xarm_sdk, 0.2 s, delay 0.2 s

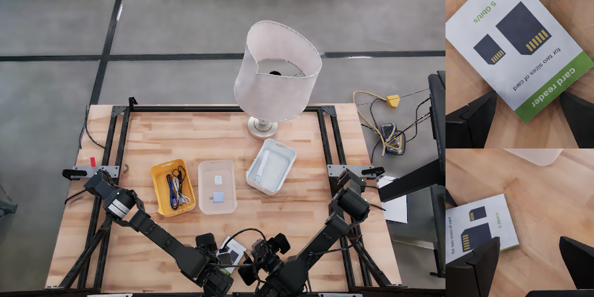R -225 -94 59, 49 43 -76, 61 -79 -5, 55. L -266 34 18, 10 -25 -96, -98 -20 -5, 58. Camera -313 4 1036, 43 0 -90, 0 -100 0
right.set_servo_cartesian([-224.6, -94.2, 59.0, -176.4, -40.2, 35.7])
right.set_gripper_position(585)
left.set_servo_cartesian([-266.3, 34.1, 17.9, -177.0, -15.5, -79.2])
left.set_gripper_position(623)

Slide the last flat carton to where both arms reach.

right.set_servo_cartesian([-289.8, -70.8, 18.3, -178.0, -44.7, 53.3])
right.set_gripper_position(597)
left.set_servo_cartesian([-259.2, 31.6, 33.4, -178.9, -20.2, -78.4])
left.set_gripper_position(448)
